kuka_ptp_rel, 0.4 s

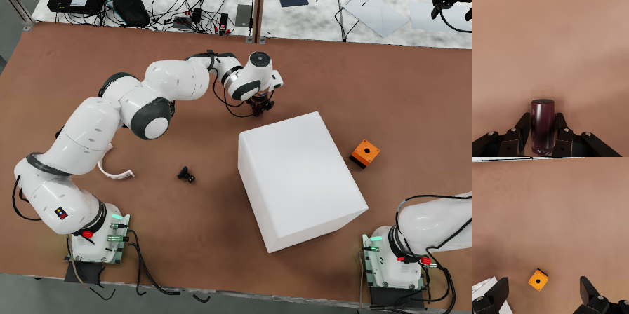R joints 5 -3 -4 -84 -2 85 2, 541 -526 535, 9 -2 -100, -2 -100 2, 89. L joints -42 56 -7 -73 12 135 -34, 548 -26 19, 13 -6 -99, -33 -94 2, 36. Camera -229 21 1134, 43 3 -90, 8 -100 1

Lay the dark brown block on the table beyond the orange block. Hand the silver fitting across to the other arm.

R: GRIP(89.4)
L: PTP_REL {A1 0.18, A2 -0.06, A3 -0.17, A4 -0.07, A5 -0.10, A6 -0.02, A7 0.21}
L: GRIP(54.4)
